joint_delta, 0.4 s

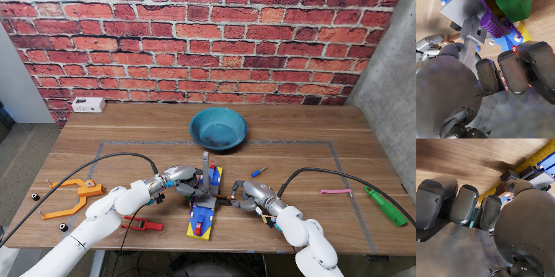R joints -70 -30 -13 -118 -39 -11 19, 484 -71 62, 12 66 -74, -98 19 0, 13, tips -16 -145 243, -15 -166 244, -3 -137 150, 18 -140 143, 34 -151 127. L joints 46 44 32 -97 16 -11 -4, 504 22 94, -12 -70 -70, 98 -17 1, 14, tips -42 154 234, -42 175 234, -19 146 142, 0 150 131, 19 159 122. Camera 41 8 890, 66 1 -75, 2 -100 0

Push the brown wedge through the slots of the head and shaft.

R493518488488476469486487t500500500i500500500m500500500 L500500500501500499501486
